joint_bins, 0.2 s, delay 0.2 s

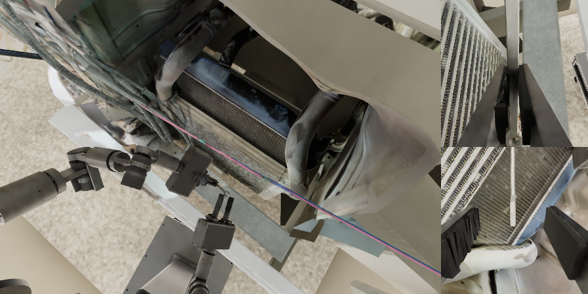R joints 102 -94 -140 -87 -85 58 -49, 399 -57 310, 98 14 12, -18 57 80, 51. L joints 44 78 -32 -95 -44 72 26, 438 12 276, 14 -68 -72, -94 15 -32, 7. Camera 322 -74 1118, 29 14 -95, 45 -89 0

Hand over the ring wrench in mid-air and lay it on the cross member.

127 128 128 126 128 128 127 131 128 128 128 128 128 128 128 0
